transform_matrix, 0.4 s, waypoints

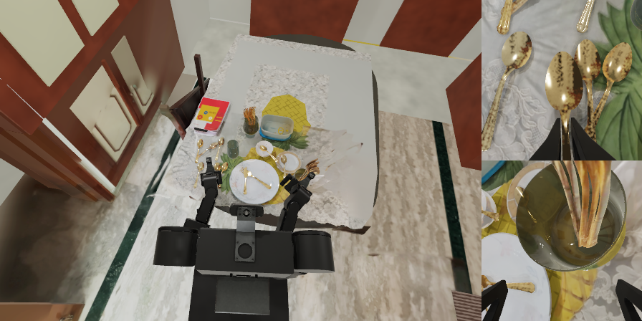R 373 -239 119, 60 -3 -80, -52 -78 -36, 99. L 438 170 54, 54 9 -84, 18 -98 1, 9. Camera -132 13 1248, 49 1 -87, 4 -100 1
right matrix: 0.609 -0.519 0.600 0.373 -0.631 -0.776 -0.030 -0.239 0.481 -0.360 -0.799 0.119; gripper: 0.099
left matrix: 0.821 0.177 0.543 0.438 0.155 -0.984 0.086 0.170 0.549 0.013 -0.835 0.054; gripper: 0.009

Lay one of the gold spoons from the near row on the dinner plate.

left matrix: 0.810 0.169 0.562 0.440 0.140 -0.986 0.094 0.172 0.570 0.002 -0.822 0.061; gripper: 0.000
